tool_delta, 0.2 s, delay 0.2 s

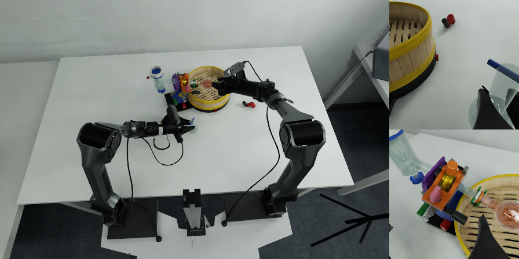R 83 738 604, -71 45 54, 67 21 71, 35. L -28 842 459, 88 38 28, 30 1 -95, 20. Camera 924, -1 89 46, 100 1 0

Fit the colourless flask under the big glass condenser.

R500500500500500500501 L492474473507504494486
